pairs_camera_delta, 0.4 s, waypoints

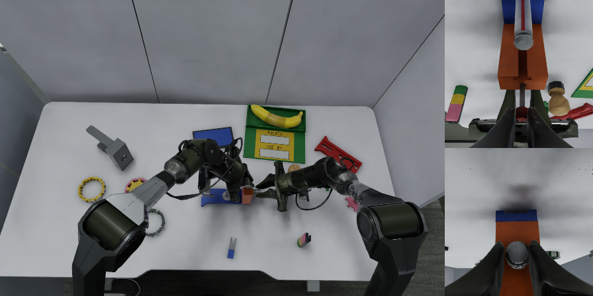R 111 130 943, -72 32 62, -1 89 -46, 20. L 72 94 875, 56 40 73, 2 -89 46, 10. Camera 952, 2 -46 -89

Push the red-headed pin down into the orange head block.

R: position x=-9 y=+0 z=-1 rotation rx=+0.0 ry=+0.7 rz=+0.6 grip=-20 | L: position x=-1 y=+0 z=+0 rotation rx=+0.0 ry=+0.1 rz=-0.2 grip=-10
